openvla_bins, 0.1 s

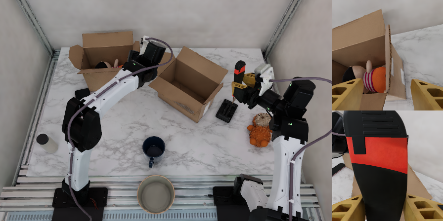R 233 -93 758, -65 -56 50, 75 -58 33, 35. L -107 -221 970, -26 -49 83, 92 14 37, 48. Camera 973, 3 -49 -87

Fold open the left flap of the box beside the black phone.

128 128 128 128 128 128 0 127 128 128 129 127 128 130
